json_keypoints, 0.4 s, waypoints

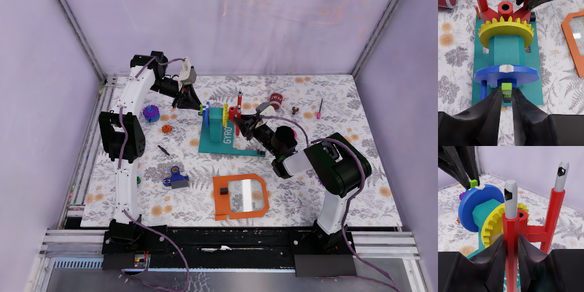R 389 -36 182, 71 69 15, 69 -72 0, 14. L 432 103 196, -9 -91 -41, -100 9 2, 10. Camera -194 15 965, 51 2 -86, 1 -100 -1
{"right": {"points": [303.5, -118.0, 163.1, 376.9, -23.4, 181.5, 400.6, -47.9, 181.7]}, "left": {"points": [443.4, 212.1, 245.0, 417.4, 104.6, 195.9, 447.4, 101.8, 195.4]}}

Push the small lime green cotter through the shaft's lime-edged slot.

{"right": {"points": [303.4, -118.0, 163.1, 381.9, -28.5, 181.5, 395.7, -42.9, 181.6]}, "left": {"points": [442.9, 215.6, 234.5, 422.4, 105.4, 190.4, 442.4, 103.7, 190.0]}}
